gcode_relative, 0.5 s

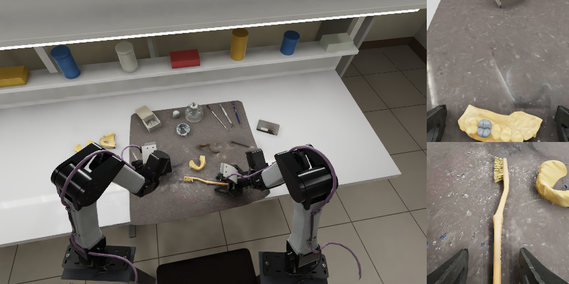R 277 -66 13, 6 84 -54, 100 -7 0, 43. L 366 200 14, 76 19 -62, 24 -97 -1, 90. Camera -120 -38 924, 54 0 -84, 3 -100 2

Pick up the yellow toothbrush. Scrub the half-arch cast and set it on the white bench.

T1 G91 G1 X-1.1 Y0.4 Z-0.7 A-0.2 B0.1 C0.1 S0.0
T2 G91 G1 X0.0 Y0.0 Z0.0 A0.0 B0.0 C0.0 S30.7
